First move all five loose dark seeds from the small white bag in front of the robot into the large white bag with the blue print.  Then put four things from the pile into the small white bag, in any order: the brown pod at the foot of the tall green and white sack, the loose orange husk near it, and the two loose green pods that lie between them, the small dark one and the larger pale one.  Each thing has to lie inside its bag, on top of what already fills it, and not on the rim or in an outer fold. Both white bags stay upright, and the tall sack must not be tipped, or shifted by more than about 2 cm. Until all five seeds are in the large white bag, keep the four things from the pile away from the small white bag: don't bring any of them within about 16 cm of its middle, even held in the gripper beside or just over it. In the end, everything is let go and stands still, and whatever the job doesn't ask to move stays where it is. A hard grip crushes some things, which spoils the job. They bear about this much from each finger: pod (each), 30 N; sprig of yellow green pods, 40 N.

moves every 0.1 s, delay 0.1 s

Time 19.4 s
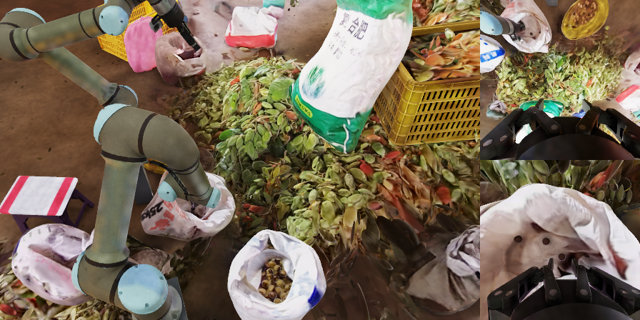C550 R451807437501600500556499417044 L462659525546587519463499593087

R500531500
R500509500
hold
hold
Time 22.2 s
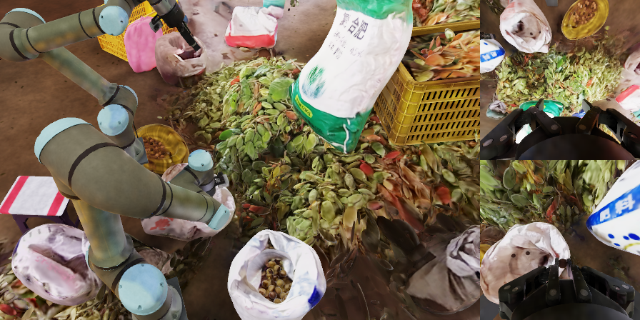C550 R478765406503600508529507404020 L462659525546587519463499593087

R537466458503512500490
R537465458503512500490
R537465458504511500490
R537465458504511499490
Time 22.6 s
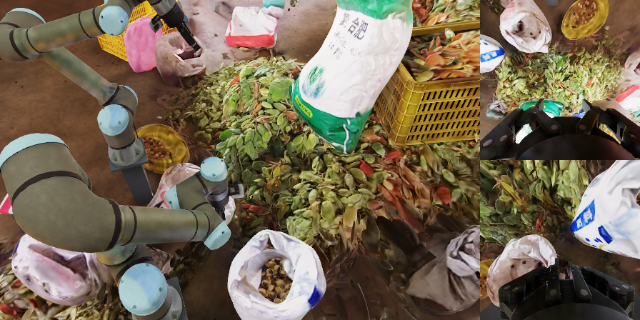C550 R490754392504599511516510402020 L462659525546587519463499593087

R537466458504512499490
R537466458503512499490
R538466458503512500490
R538465459503512500490
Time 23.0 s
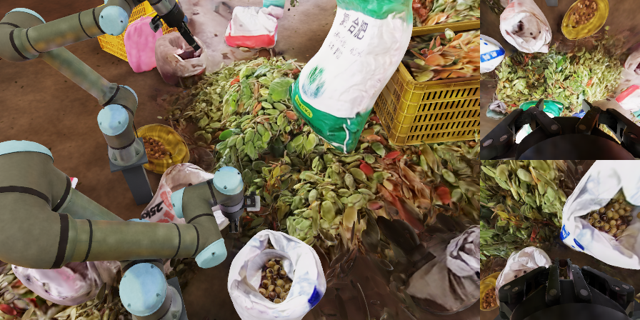C550 R503741377507599514502514401020 L462659525546587519463499593087

R539465458504512500490
R538464458504512499490
R538465458504511499490
R524478474502507499490
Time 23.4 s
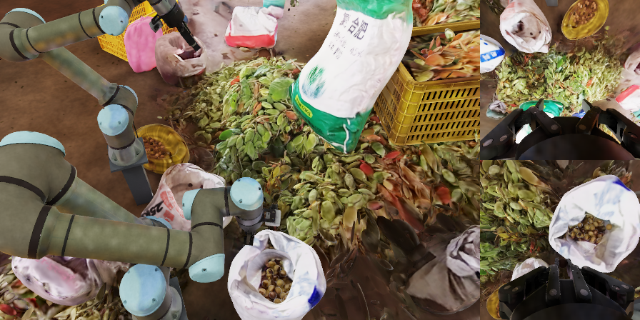C550 R517729361510598517487519403020 L462659525546587519463499593087

R511491489501503500490
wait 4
R503503499
R511513497
R522527493
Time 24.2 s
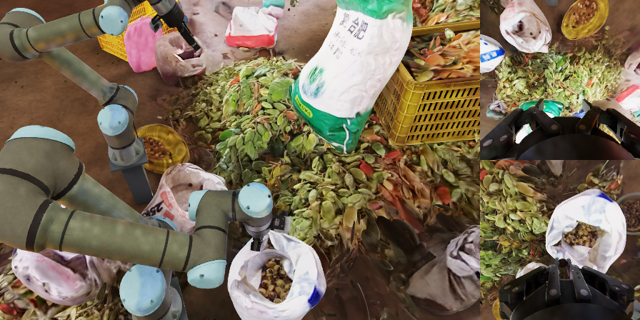C550 R522725357511598518483520404020 L462659525546587519463499593087

R530543490
R533555487
R531563486
R526567484
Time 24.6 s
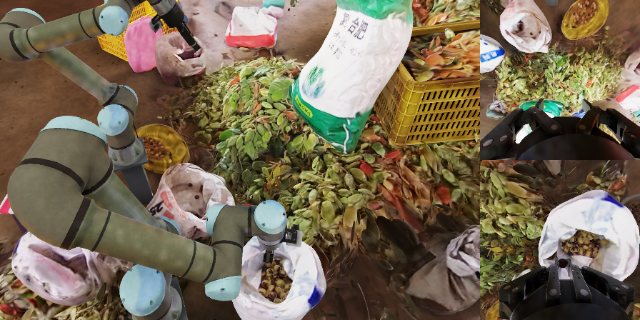C550 R532741353511598518483520404020 L462659525546587519463499593087

R519566484
R512562485
R506553488
R502541491
